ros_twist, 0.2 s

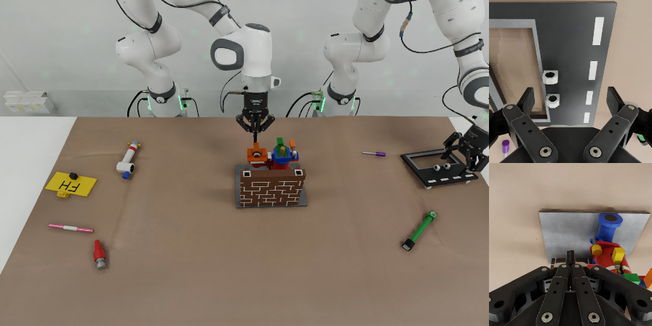R 404 1 148, 36 1 -93, -5 100 -1, 0. L 456 694 57, 22 -22 -95, 97 17 18, 87. Camera 1058 -40 876, -60 1 -80, 0 100 1

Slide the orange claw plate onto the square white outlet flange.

right_twist: {linear: {x: 0.018, y: 0.009, z: -0.003}, angular: {x: 0.00, y: 0.00, z: 0.00}}
right_gripper: {position: 0.000}
left_twist: {linear: {x: 0.000, y: 0.000, z: 0.000}, angular: {x: 0.00, y: 0.00, z: 0.00}}
left_gripper: {position: 0.087}
